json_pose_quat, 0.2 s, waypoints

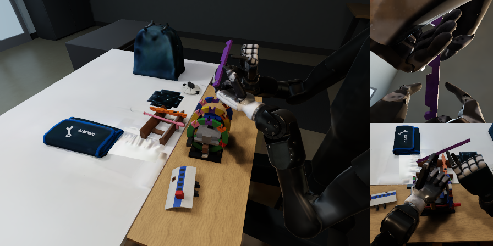R 414 -19 303, 76 52 40, -63 42 65, 35, tips 9 89 177, 9 144 190, -6 89 119, -24 94 123, -44 99 121. L 428 22 295, 45 -36 82, 76 -33 -56, 19, tips -13 103 175, -12 147 178, 3 103 116, 23 104 115, 41 111 118. Camera 312 608 570, 28 -72 -63, -93 -36 0
{"right": {"position": [0.414, -0.019, 0.303], "rotation": [0.642, 0.054, 0.546, 0.536], "gripper": 0.035, "thumb": [0.009, 0.089, 0.177], "index": [0.009, 0.144, 0.190], "middle": [-0.006, 0.089, 0.119], "ring": [-0.024, 0.094, 0.123], "little": [-0.044, 0.099, 0.121]}, "left": {"position": [0.428, 0.022, 0.295], "rotation": [0.506, -0.101, 0.285, -0.808], "gripper": 0.019, "thumb": [-0.013, 0.103, 0.175], "index": [-0.012, 0.147, 0.178], "middle": [0.003, 0.103, 0.116], "ring": [0.023, 0.104, 0.115], "little": [0.041, 0.111, 0.118]}}

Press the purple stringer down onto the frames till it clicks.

{"right": {"position": [0.423, -0.011, 0.309], "rotation": [0.639, 0.055, 0.546, 0.538], "gripper": 0.039, "thumb": [0.009, 0.090, 0.177], "index": [0.009, 0.143, 0.190]}, "left": {"rotation": [0.506, -0.101, 0.286, -0.808], "gripper": 0.000}}
